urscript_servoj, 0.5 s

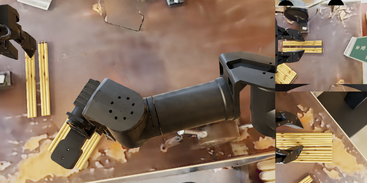R joints -62 -20 96 -108 25 42 82, 326 48 13, 0 1 -100, 63 77 1, 62. L joints -83 34 -84 -54 151 69 68, 538 209 110, 0 0 -100, -3 -100 0, 31. Camera 146 -34 857, 30 -4 -95, -17 -99 -1
servoj([-1.0803, -0.3427, 1.6784, -1.8764, 0.4333, 0.7391, 1.4239]) # right
rq_move(108) # right
servoj([-1.4450, 0.5892, -1.4723, -0.9444, 2.6331, 1.1970, 1.1802]) # left
rq_move(182) # left

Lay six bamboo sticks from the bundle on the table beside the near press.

servoj([-1.0827, -0.3666, 1.6806, -1.9200, 0.4366, 0.7574, 1.4369]) # right
rq_move(181) # left
